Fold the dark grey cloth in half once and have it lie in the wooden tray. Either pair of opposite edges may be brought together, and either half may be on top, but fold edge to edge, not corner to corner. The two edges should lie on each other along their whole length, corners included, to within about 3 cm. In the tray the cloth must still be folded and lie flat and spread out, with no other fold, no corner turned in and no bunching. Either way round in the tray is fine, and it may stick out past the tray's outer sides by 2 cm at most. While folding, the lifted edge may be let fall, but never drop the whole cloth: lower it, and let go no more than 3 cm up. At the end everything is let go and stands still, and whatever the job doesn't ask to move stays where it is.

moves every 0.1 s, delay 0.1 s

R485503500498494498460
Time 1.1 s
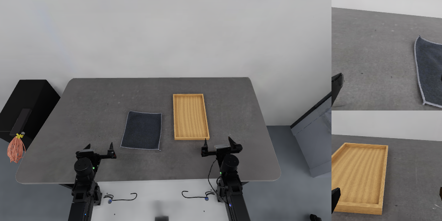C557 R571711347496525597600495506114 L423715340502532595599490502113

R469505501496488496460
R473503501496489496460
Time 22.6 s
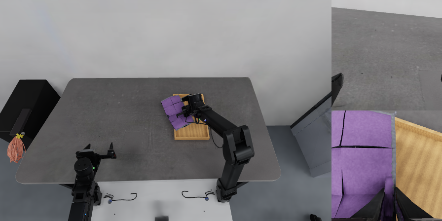C557 R536720396476577559593500538009 L423715340502532595599490502113

R539495506502523500492
R540496505502523500492
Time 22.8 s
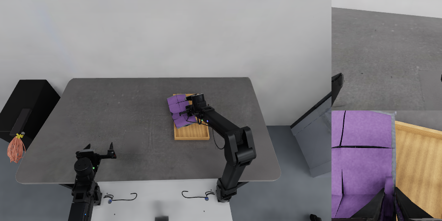C557 R543720397485577562597499525009 L423715340502532595599490502113

R538505504502517500492
R533513503502511500492
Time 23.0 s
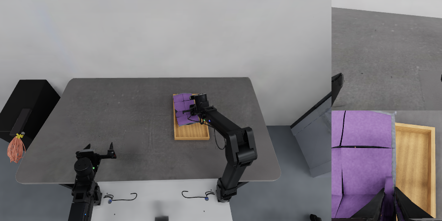C557 R550720398492577563599499513009 L423715340502532595599490502113

R525513504503507500492
R513514504503504500492
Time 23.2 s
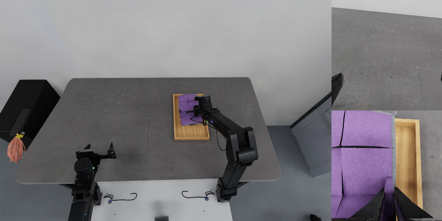C557 R555724398496577563600499507009 L423715340502532595599490502113

R506513504503502500492
R503512503
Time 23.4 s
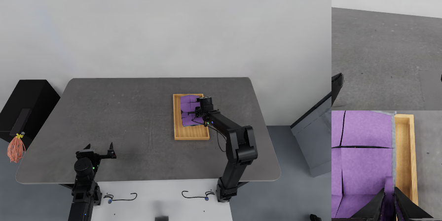C557 R557727398497577564600499505009 L423715340502532595599490502113

R503509503
R502506503
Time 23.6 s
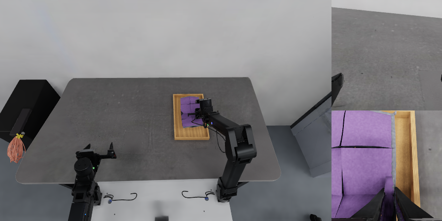C557 R558730398498577564600499505009 L423715340502532595599490502113

R502505503
R502504503
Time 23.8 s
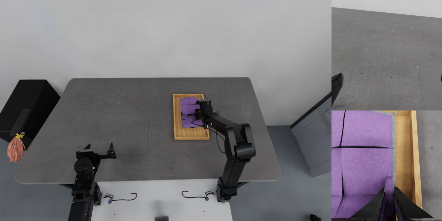C557 R558732398498577564600499505009 L423715340502532595599490502113

R503504503
R503504502
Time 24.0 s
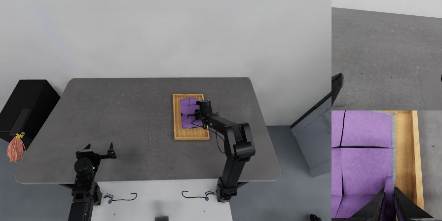C557 R558733398498577564600499505009 L423715340502532595599490502113

R503503502
R502501502
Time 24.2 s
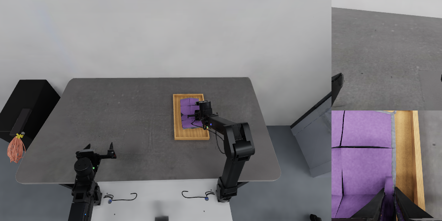C557 R558735398497577564600499505009 L423715340502532595599490502113

R502499502
R502498502
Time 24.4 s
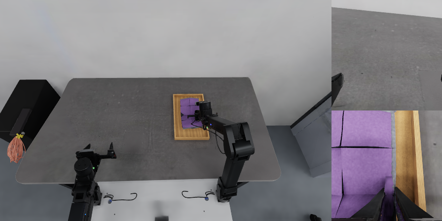C557 R558735398497576565600499505009 L423715340502532595599490502113

R503498501
R503498501
R502497501
R502497501
R502498501
R502498501
R502497501
R502497501
R502497501
R502498501
R502498501
R502498501
R502498501
R502498501
R502497501
R502497501
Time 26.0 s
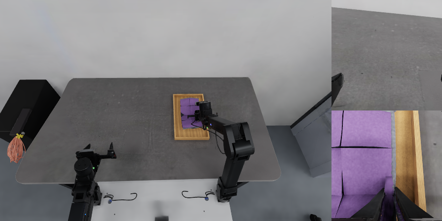C557 R558735399497576565600499505009 L423715340502532595599490502113

R501498501
R501498501
R501498501
R501498501
R501498501
R501498501
R501498501
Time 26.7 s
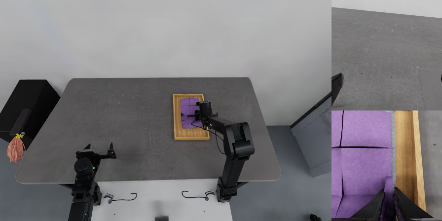C557 R558735399497576565600499505009 L423715340502532595599490502113

R501498501
hold
R501499500500500499526
R501499500500500499526
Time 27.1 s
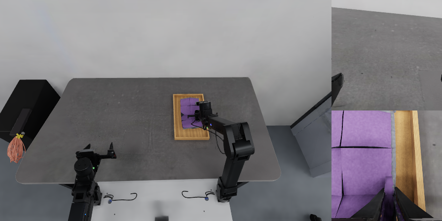C557 R558735399498576565600499504012 L423715340502532595599490502113

R501499500500500500519
hold
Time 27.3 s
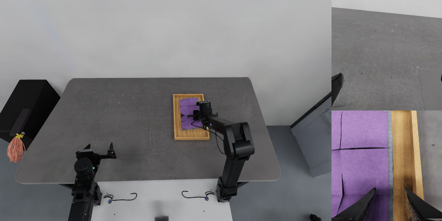C557 R558735399498576565600499504032 L423715340502532595599490502113

hold
hold
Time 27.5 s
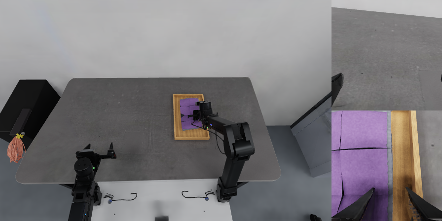C557 R558735399498576565600499504033 L423715340502532595599490502113

hold
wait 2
R499484498
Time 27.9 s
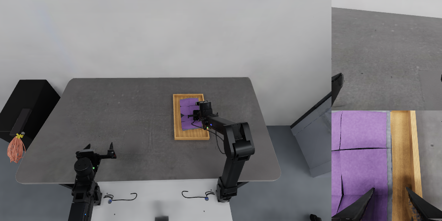C557 R558735399498576565600499504033 L423715340502532595599490502113

R499468496
R498459494
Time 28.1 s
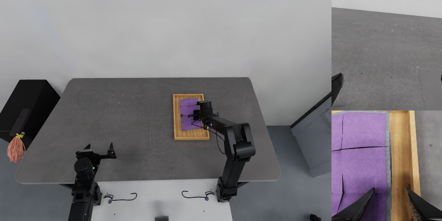C557 R559731398498576565600499504033 L423715340502532595599490502113

R496462490
R493467483
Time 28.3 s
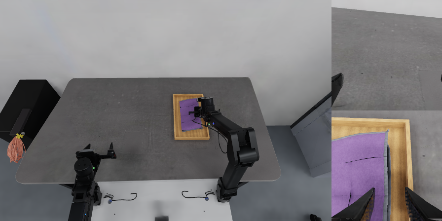C557 R558722398498575566600499504033 L423715340502532595599490502113

R492467480
R491467478
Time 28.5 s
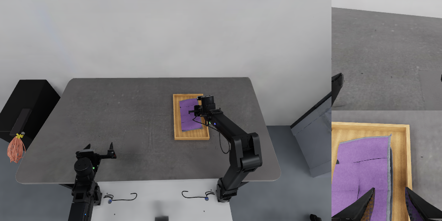C557 R557716394497575566600499505033 L423715340502532595599490502113

R491469478
R494482486
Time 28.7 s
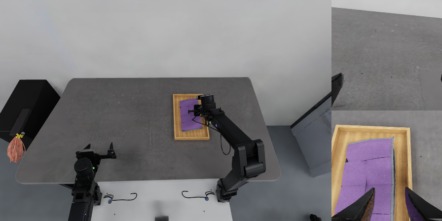C557 R555709390497575566600499505033 L423715340502532595599490502113

R498494494
R501501498
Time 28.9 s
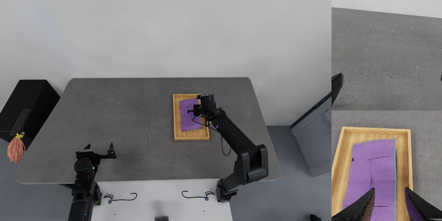C557 R554706388497575566600499505033 L423715340502532595599490502113

hold
hold
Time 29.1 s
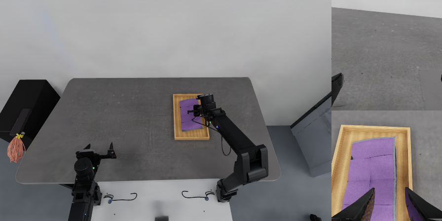C557 R554706388497576565600499505033 L423715340502532595599490502113

hold
hold
hold
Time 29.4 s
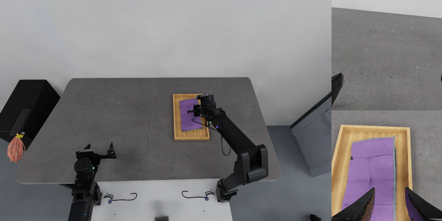C557 R554706388498576565600499505033 L423715340502532595599490502113

hold
hold
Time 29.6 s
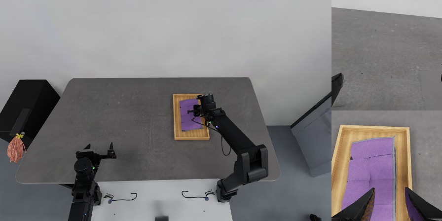C557 R554706388498576565600499504033 L423715340502532595599490502113

hold
hold
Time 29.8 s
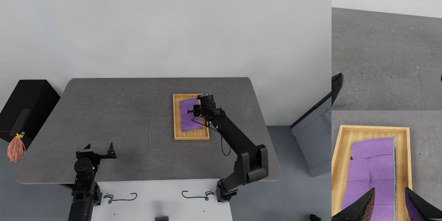C557 R554706388498576565600499504033 L423715340502532595599490502113

hold
hold
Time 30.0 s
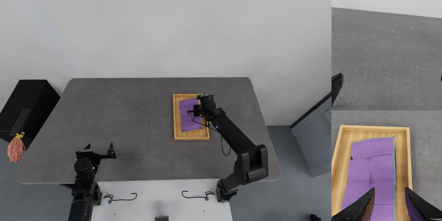C557 R554706388498576565600499504033 L423715340502532595599490502113

hold
hold
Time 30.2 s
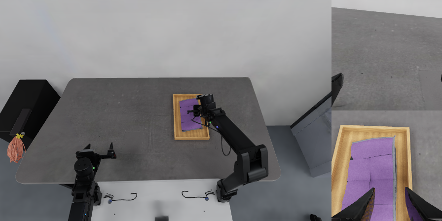C557 R554706388498576565600499504033 L423715340502532595599490502113

done
